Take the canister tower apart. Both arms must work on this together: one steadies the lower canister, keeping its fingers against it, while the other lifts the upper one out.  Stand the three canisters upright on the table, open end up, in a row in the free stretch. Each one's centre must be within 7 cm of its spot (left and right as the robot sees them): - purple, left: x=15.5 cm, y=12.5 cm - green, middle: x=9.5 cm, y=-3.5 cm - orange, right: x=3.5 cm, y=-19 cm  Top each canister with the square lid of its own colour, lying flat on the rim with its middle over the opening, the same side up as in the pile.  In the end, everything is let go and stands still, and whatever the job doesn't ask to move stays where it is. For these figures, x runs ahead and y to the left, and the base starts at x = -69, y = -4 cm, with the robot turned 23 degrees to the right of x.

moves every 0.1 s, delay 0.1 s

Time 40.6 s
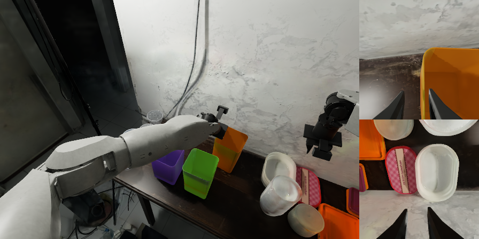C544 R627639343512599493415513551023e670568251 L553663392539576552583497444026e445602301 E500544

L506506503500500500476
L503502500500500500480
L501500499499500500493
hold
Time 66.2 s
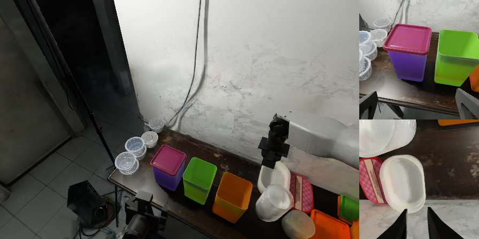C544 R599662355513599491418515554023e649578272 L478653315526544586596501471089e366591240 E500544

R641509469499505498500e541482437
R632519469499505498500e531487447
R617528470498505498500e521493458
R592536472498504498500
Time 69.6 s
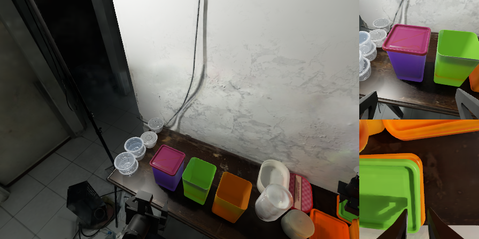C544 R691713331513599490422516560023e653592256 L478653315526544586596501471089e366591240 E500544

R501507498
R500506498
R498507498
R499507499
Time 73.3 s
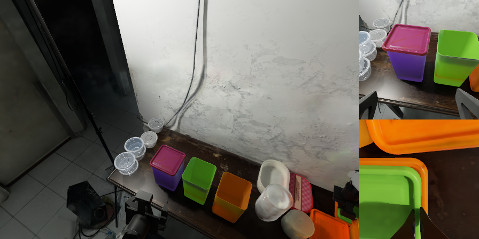C544 R688720329512599489420517557006e650596258 L478653315526544586596501471089e366591240 E500544

R483482511504493501495
R475482518503494501495
R466485523502496500495
R459487529502497500495
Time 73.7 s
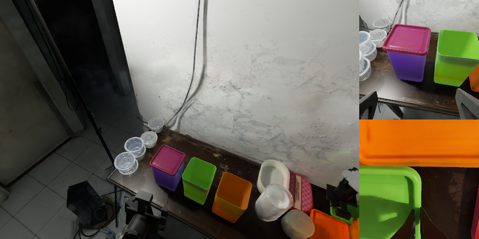C544 R678717331512599491414515550006e653592255 L478653315526544586596501471089e366591240 E500544

R450489533503497501495
R449480533503498501495
R450470531502498501495
R461448523503499501495
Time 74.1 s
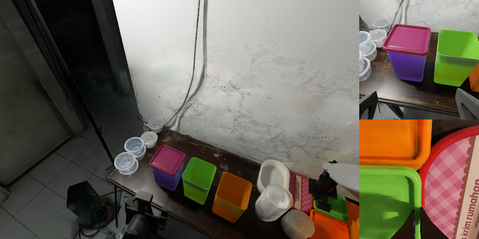C544 R659714338512599491413515546006e652591258 L478653315526544586596501471089e366591240 E500544

R472431517503500500495
R482420512503501500495
R486420512503501499495
R477424512503501500495e515475487
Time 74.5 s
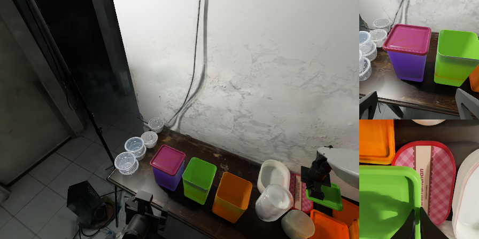C544 R645692342512599491412515545006e657583256 L478653315526544586596501471089e366591240 E500544

R468428512503501501495e510480491
R454441511503501501495
R446455507
R436469511
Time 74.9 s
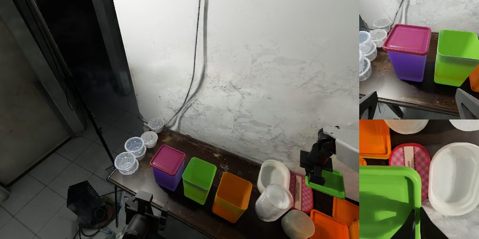C544 R631668344512599492413514547006e660577254 L478653315526544586596501471089e366591240 E500544

R428480514
R424488514
R423491514
R425493513e470520532
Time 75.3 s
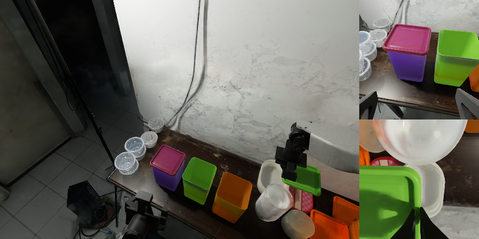C544 R604664346512599492413514547006e654580263 L478653315526544586596501471089e366591240 E500544

R425493513e467521533
R423495512
R424498509
R424497511
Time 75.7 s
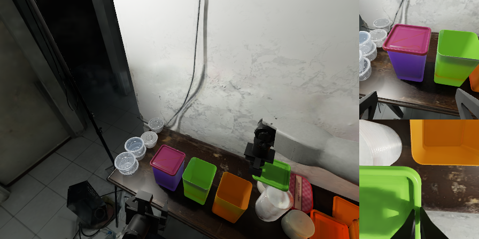C544 R575663349511599493413513547006e642588276 L478653315526544586596501471089e366591240 E500544

R425495512
R425495513
R424494513e448501537
R423493514e445496538
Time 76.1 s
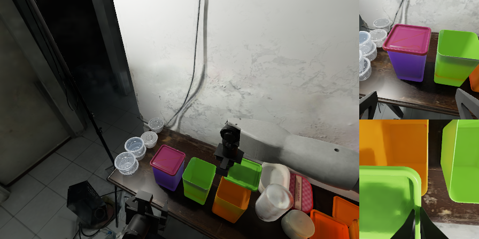C544 R547666350511599492413514547006e624595288 L478653315526544586596501471089e366591240 E500544

R421489515
R420489516503501501495e437496532
R420491514e434495530
R437503512e444496522
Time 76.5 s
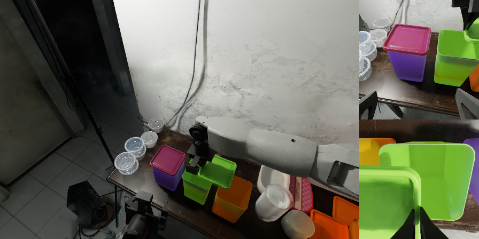C544 R521666353511599492413514547006e605596299 L478653315526544586596501471089e366591240 E500544

R452513510e455500514
R476515507
R495512507
R505506508
